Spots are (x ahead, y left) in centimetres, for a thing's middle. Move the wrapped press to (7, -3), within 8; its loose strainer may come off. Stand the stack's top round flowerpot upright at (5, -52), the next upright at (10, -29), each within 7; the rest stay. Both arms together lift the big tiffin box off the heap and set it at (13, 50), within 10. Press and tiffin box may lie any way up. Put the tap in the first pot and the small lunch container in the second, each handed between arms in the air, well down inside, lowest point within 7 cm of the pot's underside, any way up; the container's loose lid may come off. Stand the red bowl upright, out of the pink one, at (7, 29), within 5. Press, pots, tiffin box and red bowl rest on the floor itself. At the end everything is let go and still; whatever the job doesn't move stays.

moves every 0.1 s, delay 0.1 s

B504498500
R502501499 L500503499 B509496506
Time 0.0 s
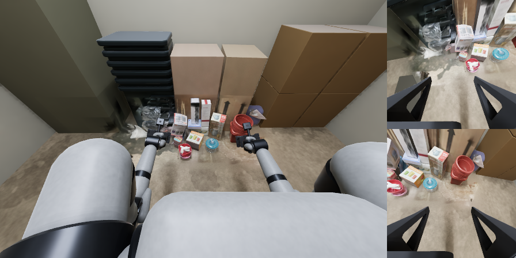C546 R585658382514567573597478502089e575604266 L446654387489564576598521496089e454603268

R502501499 L500502499 B513494509
L499502499 B516493509
L499502499 B518492511
L500502499 B518492511
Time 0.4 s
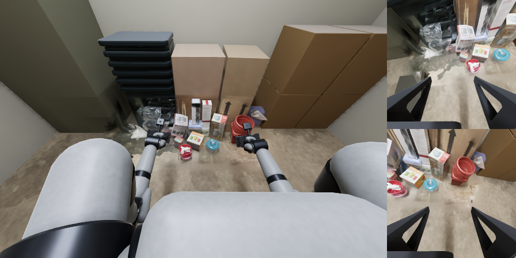C546 R584658383514567573597478503089e575604267 L446654387489564576598521497089e454603269

B518492511
B518492511
B518492511
B518492511
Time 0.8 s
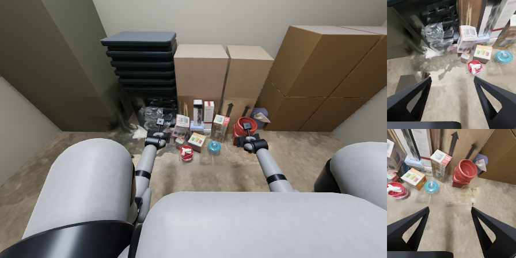C546 R580656385514567573597478502089e571602269 L442652389489564576598521497089e450601271

B517491510
B517491510
B517491511
B518492511
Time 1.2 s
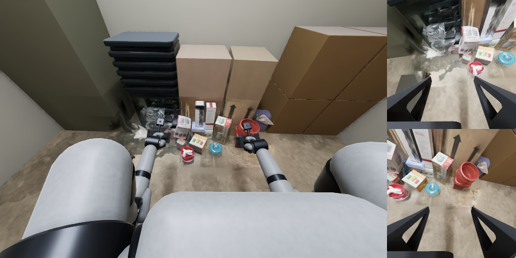C546 R583659381515567573597478501089e571605265 L445655388491564576598521495089e450604269

B518492511
B518492511
B518492511
B518492511
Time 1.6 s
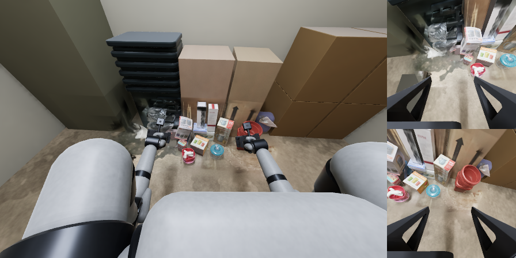C546 R588660381514567573597478501089e577606265 L449656387490564576598521495089e456605268

B517492510
B517492511
B517491511
B517491511
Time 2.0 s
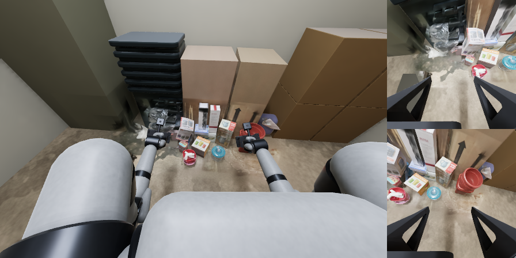C546 R585657383514567573597478503089e576603266 L446653387489564576598521497089e455602268

B518491511
B518492511
B518492511
B518492511
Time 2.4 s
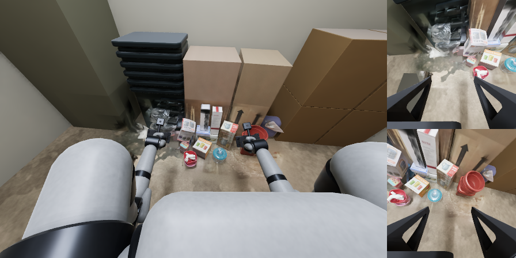C546 R586662378513567573597478503089e576607261 L447657382489564576598521497089e455606263

B517492510
B517492510
B517492511
B518491511
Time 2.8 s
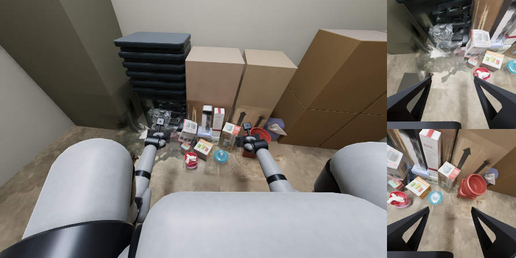C547 R584661380514567573597478502089e574606264 L446656386490564576598521496089e453605267

B518491511
B518491511
B518491511
B517492511
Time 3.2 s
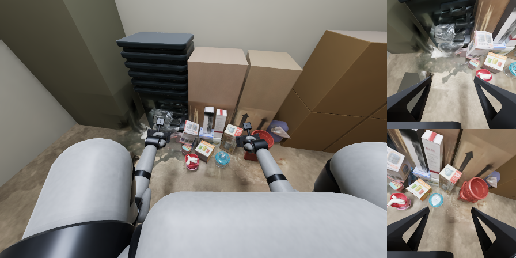C545 R582659385513567573597478503089e573604269 L443654389489564576598521497089e452603271

B517492510
B517492511
B517492511
B518491511
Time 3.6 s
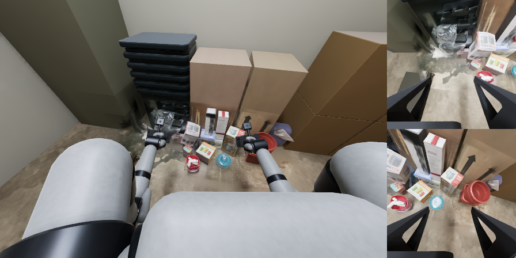C546 R584659382514567573597478502089e574604266 L445654387489564576598521496089e453603268

B518491511
B518491511
B517492510
B517492511
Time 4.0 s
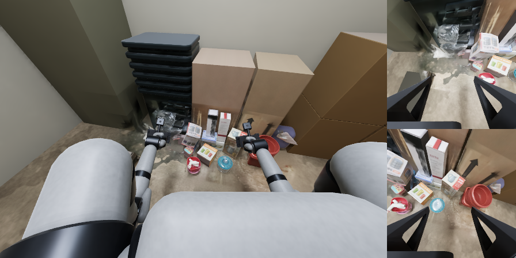C546 R589661378514567573597478502089e579606262 L450656384490564576598521496089e457606265

B517492511
B517491511
B518491511
B518491511
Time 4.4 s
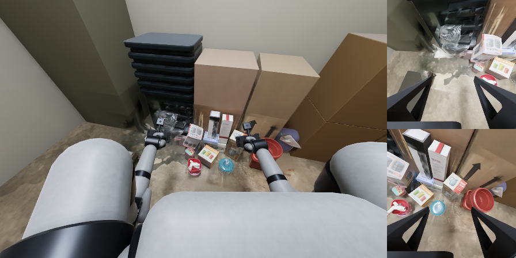C545 R582658386514567573597478502089e572604270 L443654391490564576598521496089e450603273

B518492511
B517492511
B517492511
B517491511
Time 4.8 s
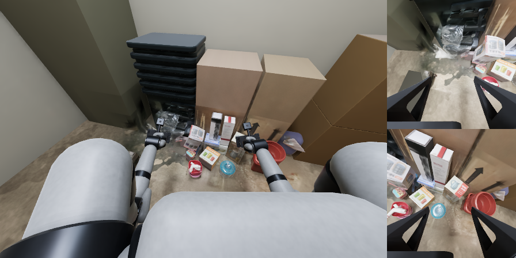C546 R586660384513567573597478503089e577606268 L447656388489564576598521497089e456605269

B517491511
B518491510
B518491511
B518492510
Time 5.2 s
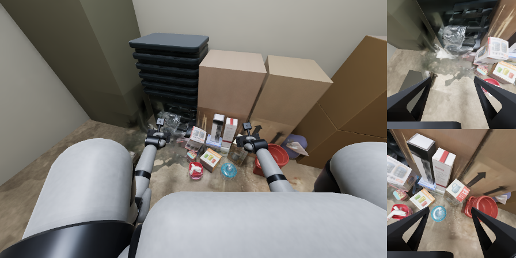C546 R586657384513567573597478503089e577602268 L447652388489564576598521497089e455602269

B517492511
B517492511
B517491511
B517491511
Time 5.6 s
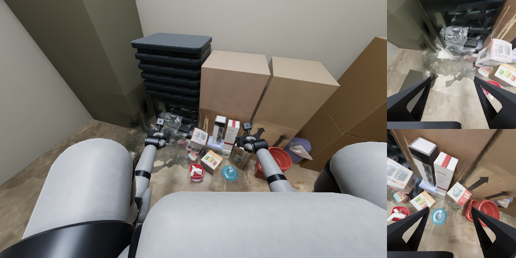C545 R588657382514567573597478502089e578603266 L449653387489564576598521496089e456602268

B517491511
B517492511
B517492511
B517492511
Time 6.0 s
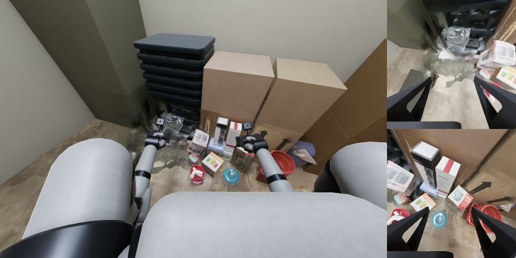C546 R586658379514567573597478502089e575604263 L447654384490564576598521496089e454603266

B517491511
B518491510
B518491510
B518491511
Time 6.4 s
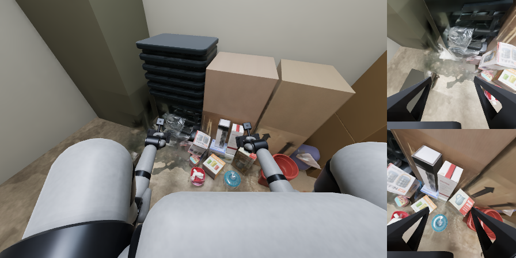C546 R584657382514567573597478502089e574602266 L445652387489564576598521496089e452602268

B517491511
B517492511
B517492511
B517492511
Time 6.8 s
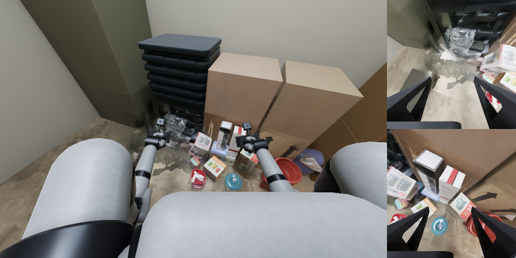C546 R583659383514567573597478502089e572604266 L444654388489564576598521496089e451604269

B517492511
B517491511
B517491511
B517491510
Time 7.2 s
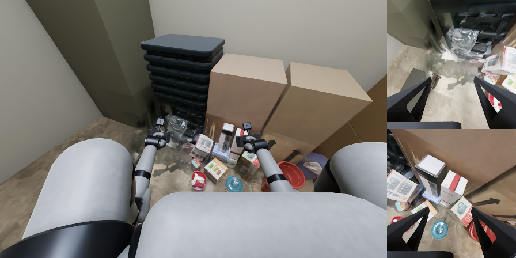C546 R585659381514567573597478502089e575605264 L447655386490564576598521496089e453604267

B517492510
B517492511
B517492511
B518492511
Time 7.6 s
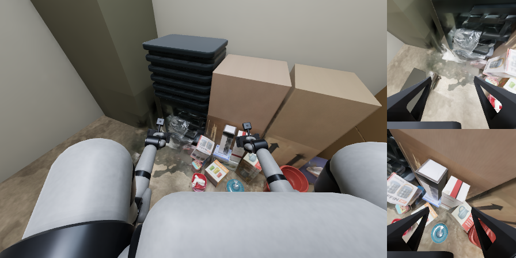C546 R584655380513567573597478503089e575601263 L445651383489564576598521497089e454600265

B518492511
B518492511
B513494507
B508496504
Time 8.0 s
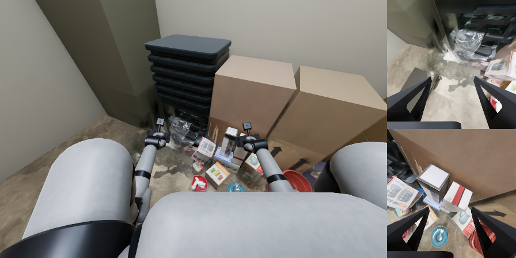C546 R586656385513567573597478503089e577602268 L448652389489564576598521497089e456601270

hold
hold
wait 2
R509503487503492498500 L502491497501503499489
R519506474506484496500 L505481493503507498489
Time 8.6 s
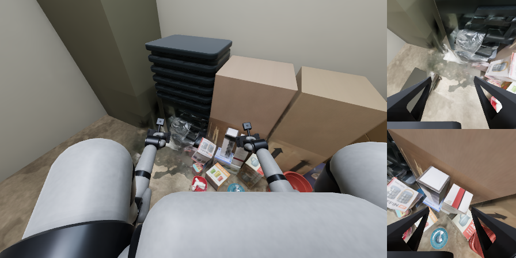C546 R586656381511565575597477505089e578602260 L447652386491563577598521494084e452602265

R530513457506477493500 L508469489505512497474
R534518447504473492500 L509467484504514496480
R531513446503470492500 L506463482504514496469
R526507451502469492500 L508461482505515497480
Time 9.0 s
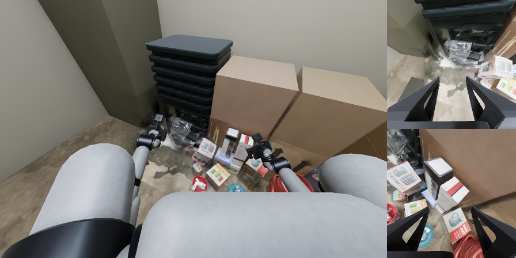C546 R598660362488558581586466538089e593598244 L451636382509556582596517478046e444601257

R522506453499469492493 L510461482505516497468
R524507453497470492493 L510462482505516496480
R521505454496471492493 L510460483506516496477
R520504454495471492500 L512459483506516496489
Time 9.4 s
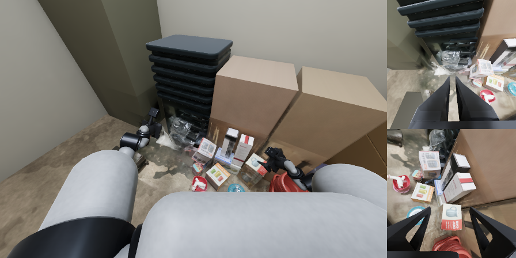C546 R604661347463560570561459568081e604589237 L454620376528550582591515460006e436599250

R519502456496470491500 L512462484505515496500
R522502457496470491500 L512464485504514496500
R518501466497476493500 L509474488503511497500
R513497478499481494500 L507481491503508498500
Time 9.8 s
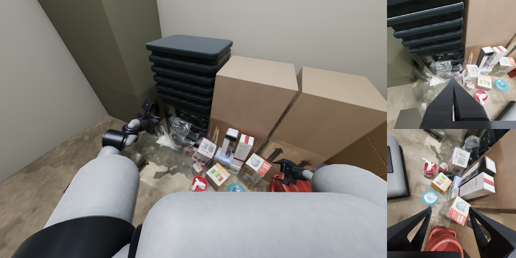C546 R613663325445570545521460589079e611582240 L458603370548541578581514443000e430596245

R504498489500489497500 L505493495501504499500
R502500497499497499500 L503498498
L502500499
R498501499 L502500499
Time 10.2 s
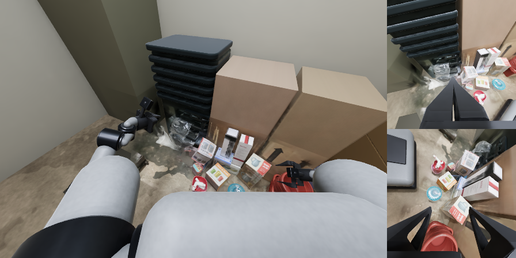C546 R614662323443572539511459591079e612580243 L459601369550540577580514441000e430595244

L502500499
hold
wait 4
R500507500e500508501 L500508499e500507499
R500514500e500515501 L500514499e500514500
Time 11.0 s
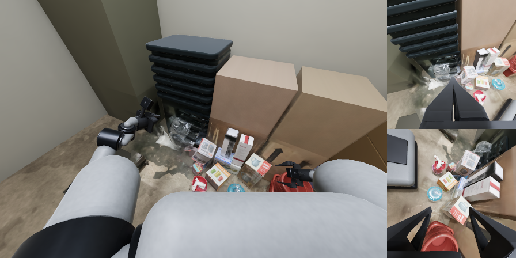C546 R614663323443573538510460591079e612581243 L460601368552539576579514440000e429596244

R498518500e501519498 L499520500e499520501
R497522499e502523497 L498523501e499524501
R500524499e501524498 L497523501e500524501
R500525498e500524499 L498522501e500523501
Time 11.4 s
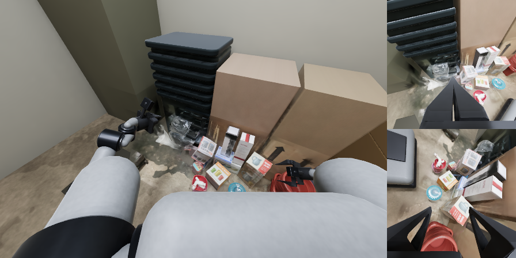C546 R617669324442572538508459591079e615587243 L463608366551539577579514440000e433602242

R501523499e500523499 L498521501e500522501
R500523499e500522499 L498521501e500522501
R500522499e500522499 L498521501e500522501
R500522499e500522499 L498521501e500522501
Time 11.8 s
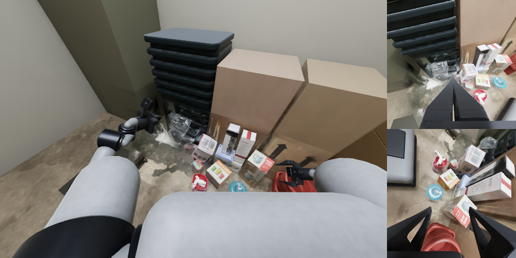C546 R615666325442573538508459591079e614584245 L461605368551539577579513440000e432599244

R500522500e500522499 L498520501e500522501
R500522500e500523499 L498521501e500522501
R499522500e500522499 L498521502e500521501
R499522500e499522499 L497521502e500521501
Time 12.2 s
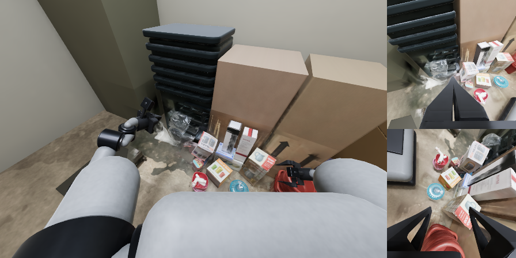C546 R617666324443573538509460591079e614583245 L463604369552539576579513440000e432598245

R498522499e501522497 L498520501e499522501
R499521501e502523497 L497522501e498525501
R500522501e501523499 L497523501e499524501
R501525498e500523498 L497522501e500523501
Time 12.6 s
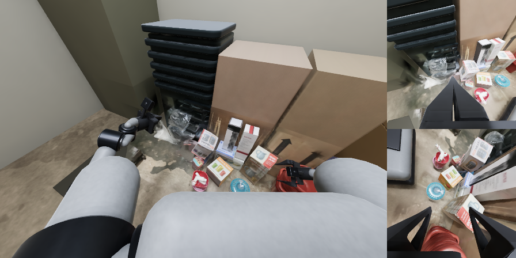C545 R615663326443572538509459591079e612581246 L461602370552539576578513439000e430596246

R501523499e500523499 L497521502e500522501
R501522499e500522499 L497520502e500521501
R498522498e501522496 L497519501e499522501
R498521500e502523497 L497522501e498524501
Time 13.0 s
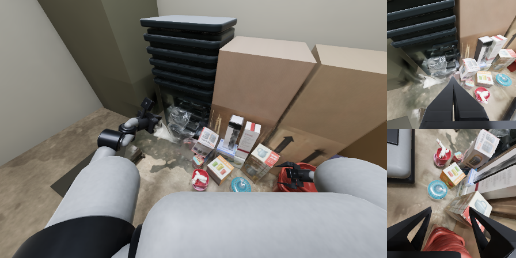C546 R615663323443573538510460591079e612580243 L462601367552539576578514439000e431595243

R500523500e501523498 L497523502e499524501
R501524498e500523499 L497522501e500522501
R501522500e500522499 L497521501e500522501
R499522499e501522497 L497520501e499522502
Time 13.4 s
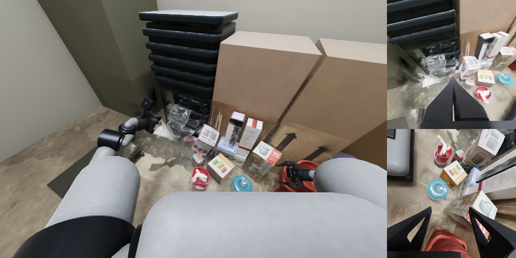C546 R615665322443573539511460591079e611582243 L461602368553539576578513439000e429597245

R498521501e502523497 L497523501e498525502
R501522500e501523498 L497523502e499524502
R500525498e500524498 L497522502e500522501
R500523499e500523499 L497521502e500522501
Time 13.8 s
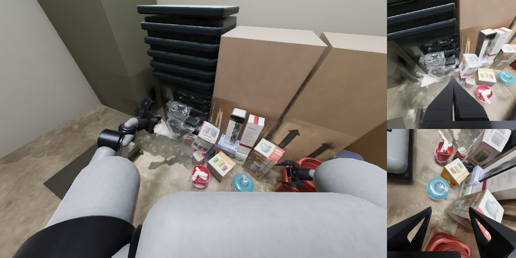C546 R615666325443573538509460591079e613583246 L461604369552539576579513440000e431598245

R499521500e502522497 L497520501e498522502
R499520501e504522496 L497522501e498525502
R500522501e502523498 L497523501e499525501
R501525497e500524498 L497522502e500523501
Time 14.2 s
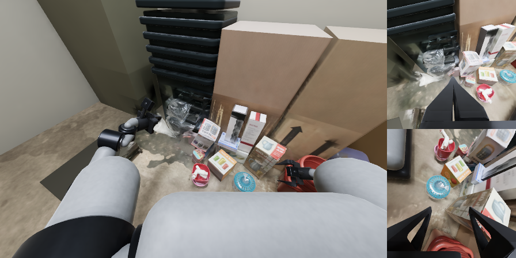C546 R615666324442572537508460591079e613584244 L461606367551539576579513440000e431599242

R501523499e499523499 L497520502e500521501
R499521499e501522497 L498519501e498522502
R499521501e503523497 L498522501e498524502
R500522500e501523498 L497523502e500524501
